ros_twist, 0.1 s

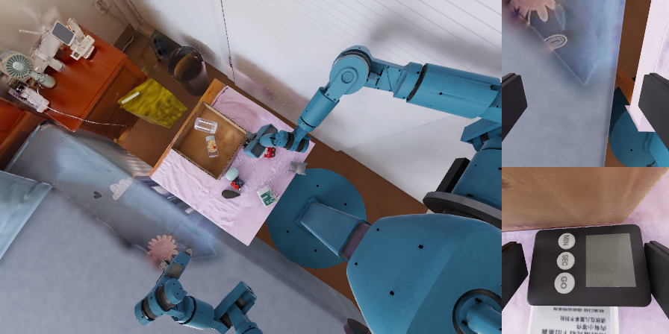R 520 -114 23, 34 10 -93, -4 -99 -12, 72. L 467 427 188, 2 0 -100, 3 -100 0, 72. Camera 429 21 1052, 3 -4 -100, -83 -56 0

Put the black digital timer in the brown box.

right_twist: {linear: {x: 0.001, y: -0.004, z: 0.000}, angular: {x: 0.02, y: 0.01, z: 0.02}}
right_gripper: {position: 0.053}
left_twist: {linear: {x: 0.000, y: 0.000, z: 0.000}, angular: {x: 0.00, y: 0.00, z: 0.00}}
left_gripper: {position: 0.072}
